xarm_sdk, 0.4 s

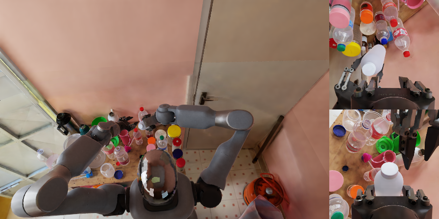R 448 76 354, 31 44 -84, 82 33 47, 57. L 444 125 429, 62 -45 -64, 68 72 15, 44. Camera -157 -23 1407, 56 -3 -83, -9 -100 -2
right.set_servo_cartesian([448.4, 76.5, 353.5, 150.6, -14.7, 120.3])
right.set_gripper_position(473)
left.set_servo_cartesian([443.9, 125.0, 429.2, 166.8, 48.5, 126.8])
left.set_gripper_position(364)

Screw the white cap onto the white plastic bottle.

right.set_servo_cartesian([386.5, 104.2, 352.6, 146.8, -26.6, 111.5])
right.set_gripper_position(312)
left.set_servo_cartesian([439.0, 148.5, 433.2, 179.0, 49.9, 142.6])
left.set_gripper_position(371)
